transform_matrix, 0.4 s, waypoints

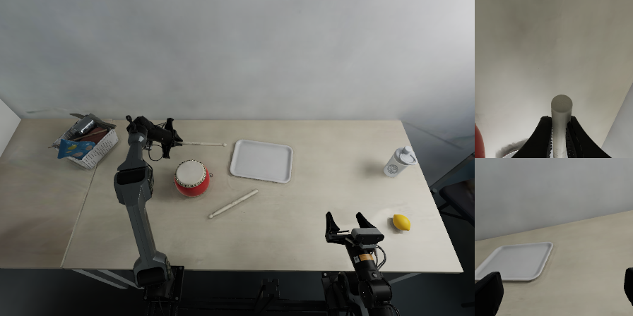R 179 -279 203, 98 13 -16, 10 -97 -20, 100. L 527 316 102, 32 -44 -84, 93 -2 37, 13. Camera -144 35 1022, 55 3 -84, 4 -100 -1
right matrix: 0.185 0.100 0.978 0.179 -0.180 -0.975 0.134 -0.279 0.966 -0.201 -0.163 0.203; gripper: 0.100
left matrix: 0.177 0.930 0.323 0.527 0.897 -0.017 -0.442 0.316 -0.406 0.368 -0.837 0.102; gripper: 0.013

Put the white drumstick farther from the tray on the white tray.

left matrix: 0.144 0.939 0.313 0.538 0.905 0.003 -0.426 0.163 -0.401 0.344 -0.849 0.116; gripper: 0.000
